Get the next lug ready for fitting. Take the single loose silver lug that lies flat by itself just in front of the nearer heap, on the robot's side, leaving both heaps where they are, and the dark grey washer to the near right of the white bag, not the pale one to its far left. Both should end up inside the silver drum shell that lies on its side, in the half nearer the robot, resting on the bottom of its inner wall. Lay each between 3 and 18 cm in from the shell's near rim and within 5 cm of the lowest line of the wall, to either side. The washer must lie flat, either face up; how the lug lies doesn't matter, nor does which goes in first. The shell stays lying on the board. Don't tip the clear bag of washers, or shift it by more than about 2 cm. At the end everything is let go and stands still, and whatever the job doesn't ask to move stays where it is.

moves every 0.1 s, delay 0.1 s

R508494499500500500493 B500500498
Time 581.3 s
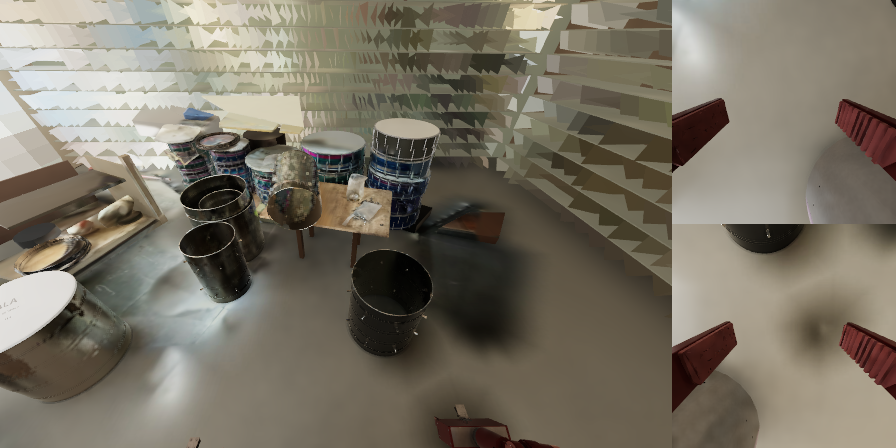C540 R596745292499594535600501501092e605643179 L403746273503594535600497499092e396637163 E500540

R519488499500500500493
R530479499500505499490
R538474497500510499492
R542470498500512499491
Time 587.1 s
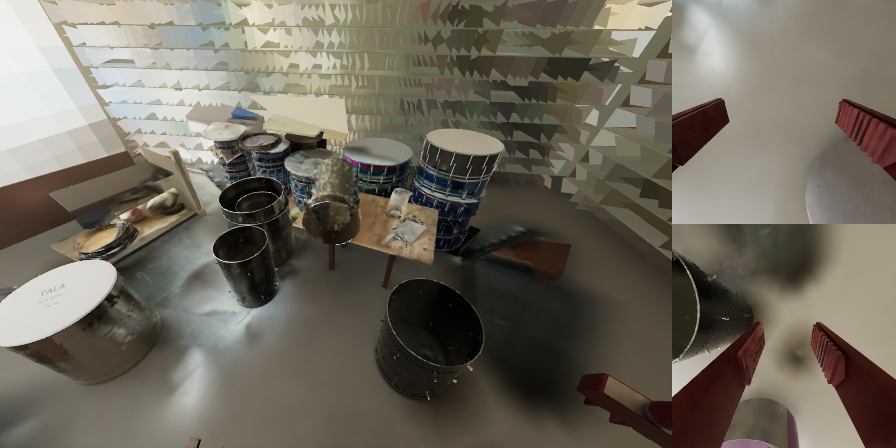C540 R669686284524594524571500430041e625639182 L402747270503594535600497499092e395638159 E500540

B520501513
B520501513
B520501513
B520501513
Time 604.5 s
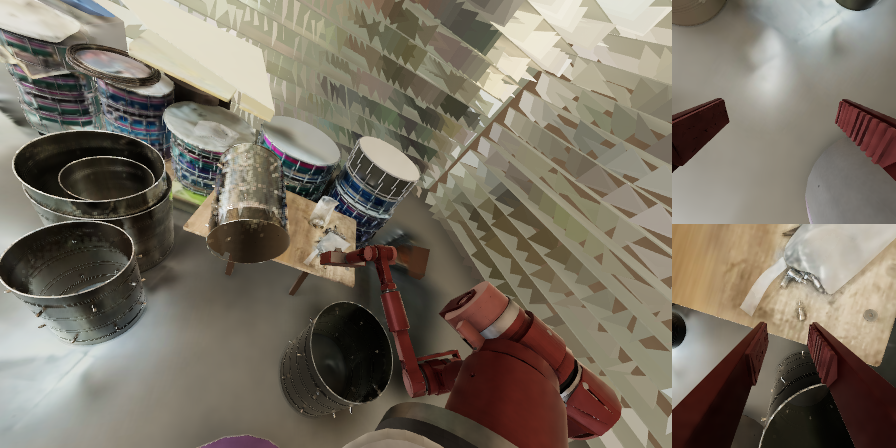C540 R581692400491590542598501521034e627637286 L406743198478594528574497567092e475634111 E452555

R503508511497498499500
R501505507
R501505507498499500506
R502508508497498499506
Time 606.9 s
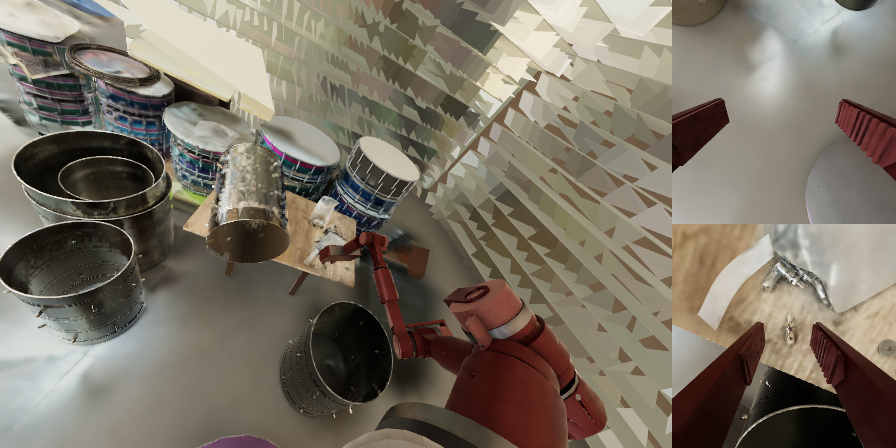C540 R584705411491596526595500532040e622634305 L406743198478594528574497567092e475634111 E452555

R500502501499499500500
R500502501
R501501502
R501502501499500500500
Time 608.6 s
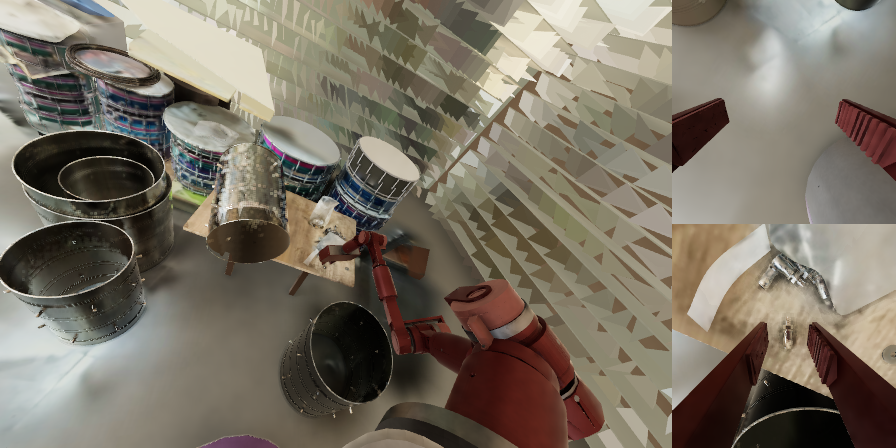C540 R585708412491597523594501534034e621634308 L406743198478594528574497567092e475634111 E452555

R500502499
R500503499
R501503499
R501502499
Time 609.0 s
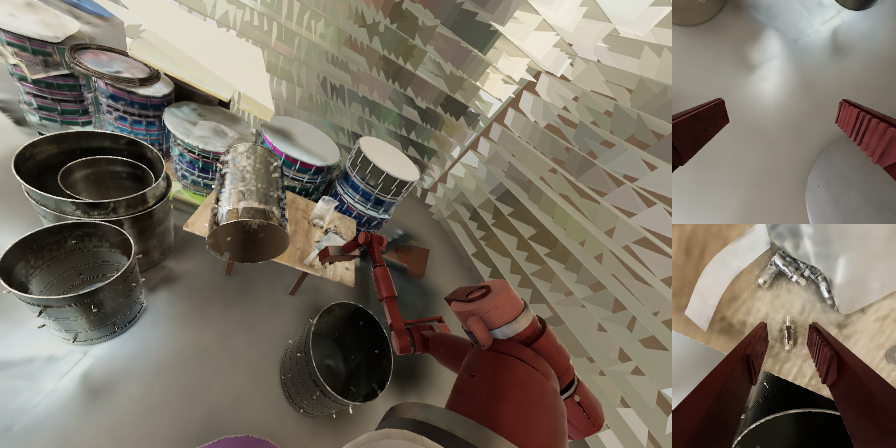C540 R585708411491597523594501534034e620634307 L406743198478594528574497567092e475634111 E452555

R500502499
R500503499
R500503499
R501503499
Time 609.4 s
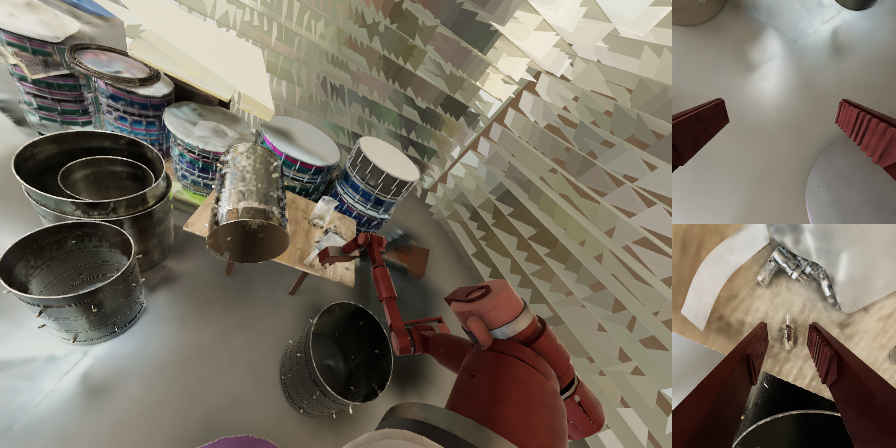C540 R585709411491597523594501534034e620634307 L406743198478594528574497567092e475634111 E452555

R501503499
R500502499
R500502498
R500503499
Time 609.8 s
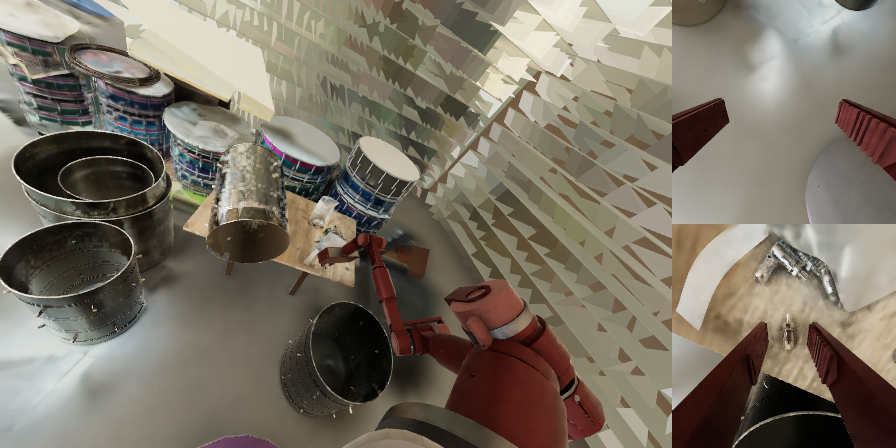C540 R585710411491597523594501534034e620634307 L406743198478594528574497567092e475634111 E452555

R500503500
R500502500
R501503499
R501503500
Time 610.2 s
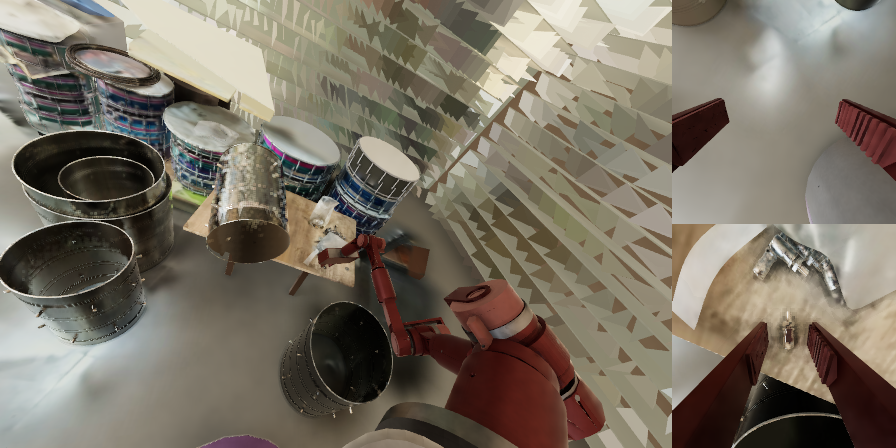C540 R585711411491597523594501534034e620635307 L406743198478594528574497567092e475634111 E452555

R500503500
R500503500
R500502500
R500502499
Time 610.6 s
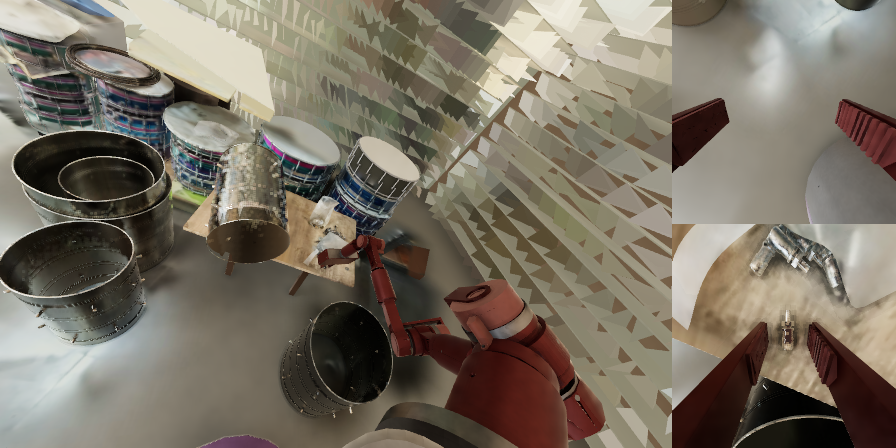C540 R585712410491597523594501533034e620635306 L406743198478594528574497567092e475634111 E452555

R500503499
R500503500
R500502500
R500500500
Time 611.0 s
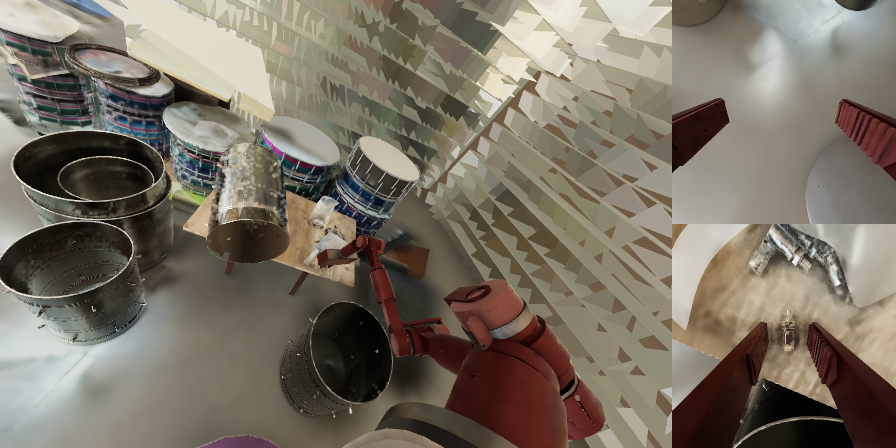C540 R585713410491597523594501533034e620635306 L406743198478594528574497567092e475634111 E452555

hold
R500500499
hold
R501500500500500500466
R501500500500500500466
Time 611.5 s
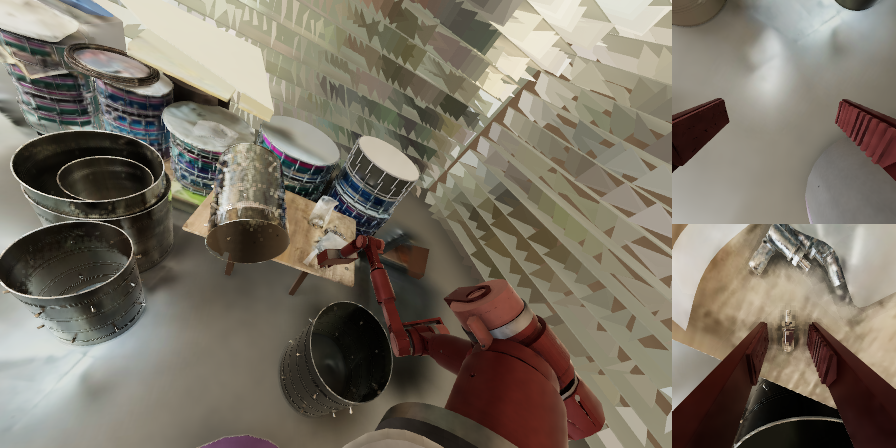C540 R585713410491597523594501534023e620635307 L406743198478594528574497567092e475634111 E452555

R500500500500500500488
R500500500500500500491
R500500500500500500491
R500500500500500500491
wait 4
R499494498
R499487496
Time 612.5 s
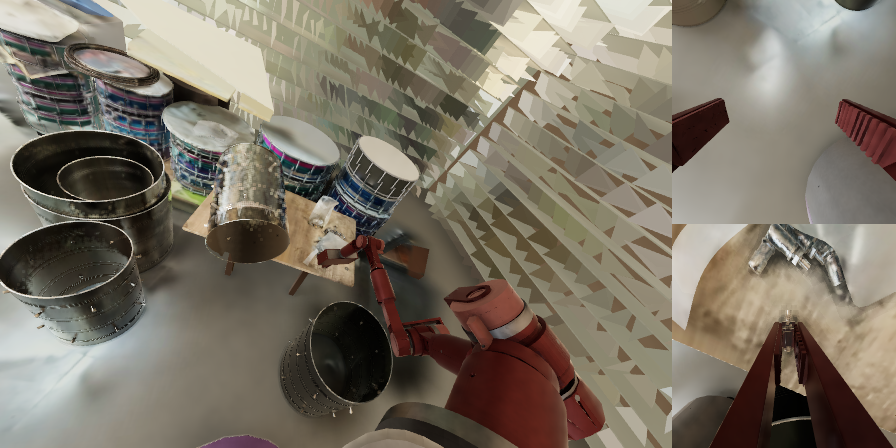C540 R585713410491597523594501534009e620635306 L406743198478594528574497567092e475634111 E452555

R496477488504501501491
R493470479508502502491
R493469471508502502491
R492470467508502502491
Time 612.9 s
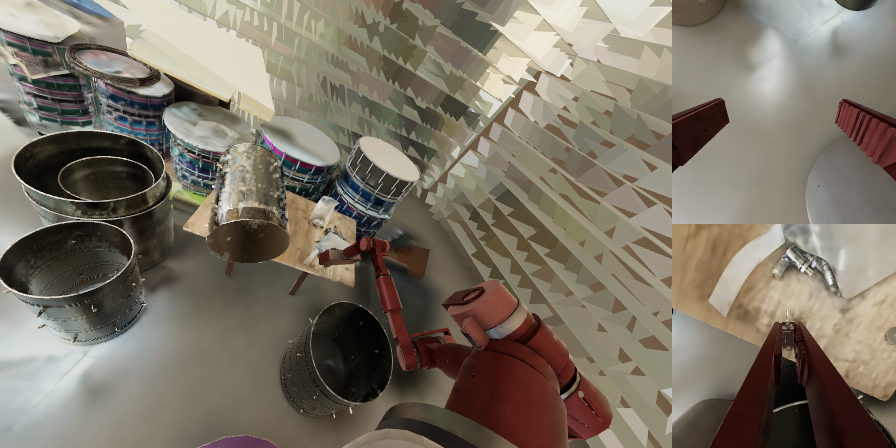C540 R583702404490595530595500532009e625635297 L406743198478594528574497567092e475634111 E452555

R491472465509502502491
R490473464509502503491
R490474464508502503491
R491476466508502502491
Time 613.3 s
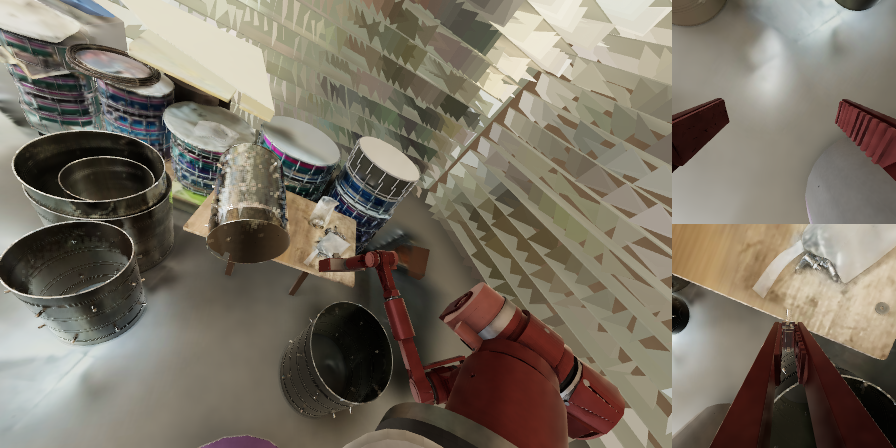C540 R578690390487590542596501528009e631635278 L406743198478594528574497567092e475634111 E452555

R492480471509502502491
R493484476509502502491
R497492486504501501491
R500499495
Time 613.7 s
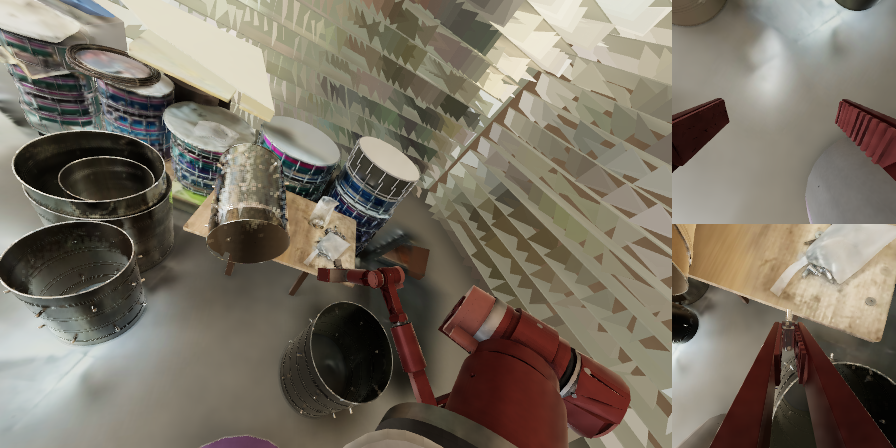C540 R575682379485583553597500526009e633633262 L406743198478594528574497567092e475634111 E452555

hold
hold
hold
R497503501500501500491e496502499
R488512501500503501491e487506499
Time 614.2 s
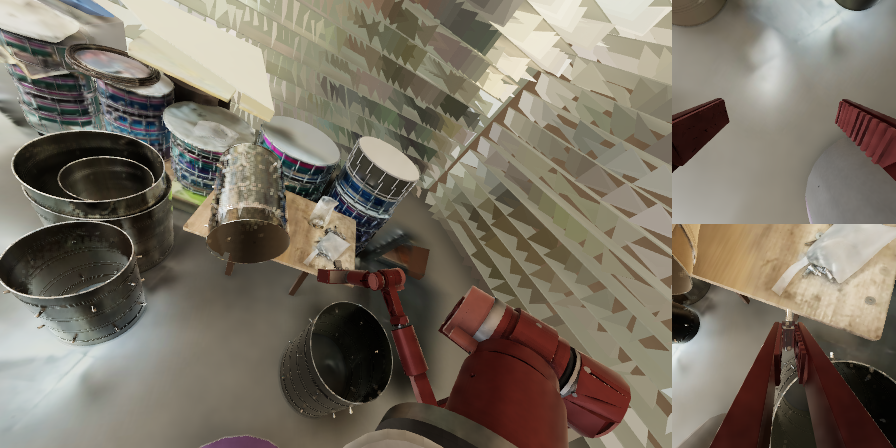C540 R575682379486583554597500525009e632634261 L406743198478594528574497567092e475634111 E452555

R475523500501505501491e476511498
R460531498501505501491e465515499
R445533497502504501491e456517501
R430530497503503500491e449517503
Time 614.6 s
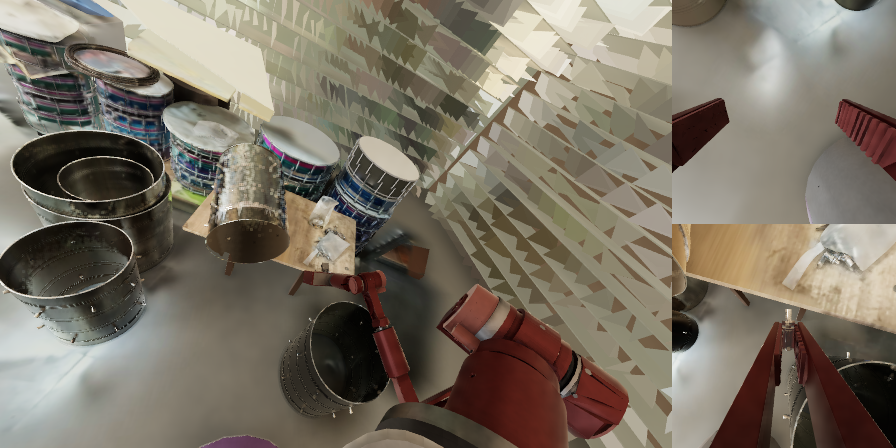C540 R563692378489583555598501518009e622638261 L406743198478594528574497567092e475634111 E452555

R417522496505501500491e445515504
R407510495508498502491e445512504
R404500493509496502491e448508503
R408491492510495502491e451505504
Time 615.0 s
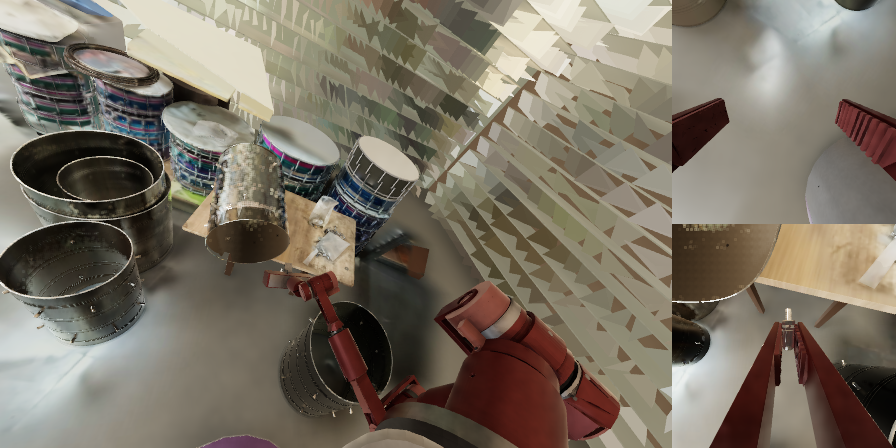C540 R529700376488577563598501517009e600643262 L406743198478594528574497567092e475634111 E452555

R418485493510494502491e459502504
R437484494508495502491e469500503
R462488496505497501491e481500502
R485495498e493500501
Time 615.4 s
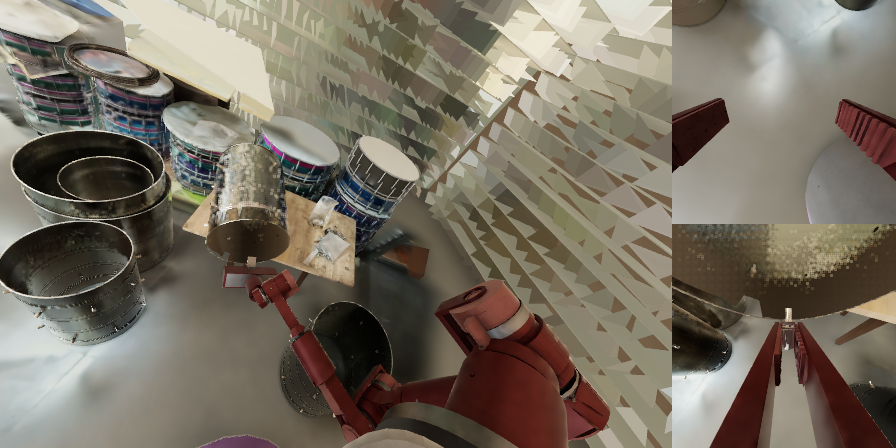C540 R499695373482569571597501524009e585645263 L406743198478594528574497567092e475634111 E452555

R497499500
hold
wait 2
R498503505e499501505
R493510520500499500491e493501517
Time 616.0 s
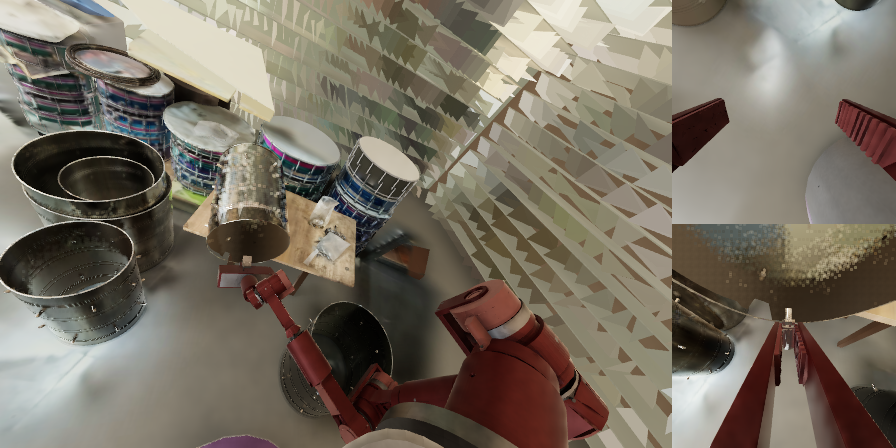C540 R496694373482568571597500525009e583644265 L406743198478594528574497567092e475634111 E452555

R489518539e486501533
R487521554501499499491e480499545
R487520563e477496552
R489516565e476492553
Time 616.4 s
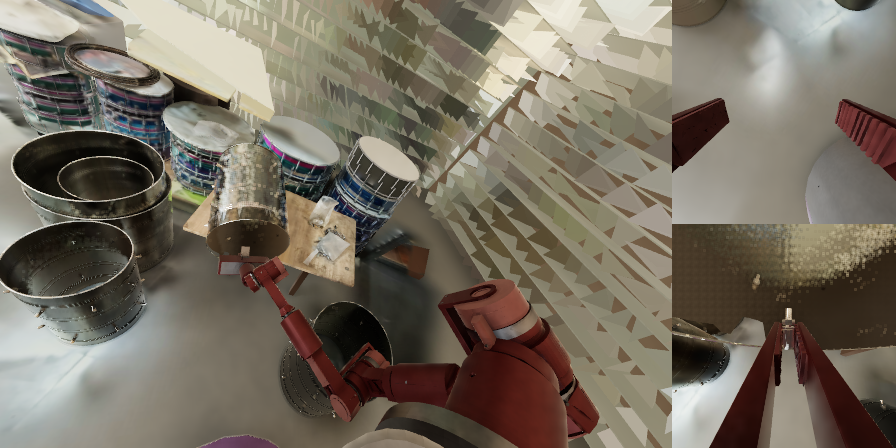C540 R492702390481568571596499526009e577644278 L406743198478594528574497567092e475634111 E452555

R493511561500501501491e478490548
R495506549e483489539
R497502530500501501491e489492525
R499500512e496497510
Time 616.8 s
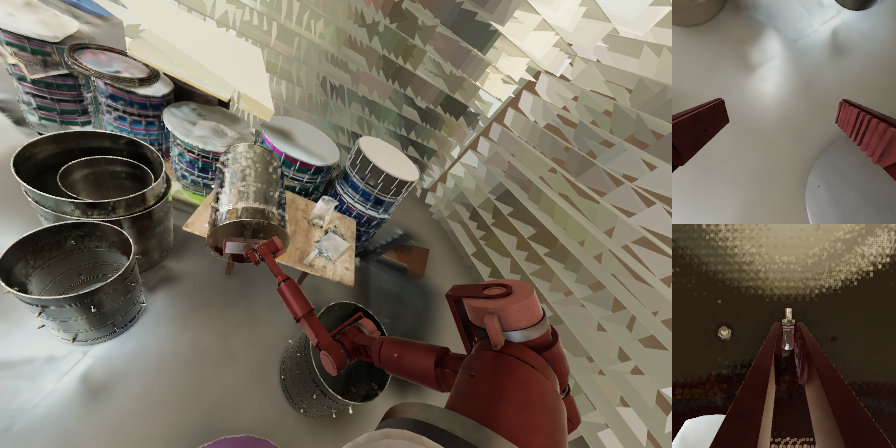C540 R489707412481567571597500526009e569641295 L406743198478594528574497567092e475634111 E452555

R500500502
hold
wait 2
R499502501
R498504501
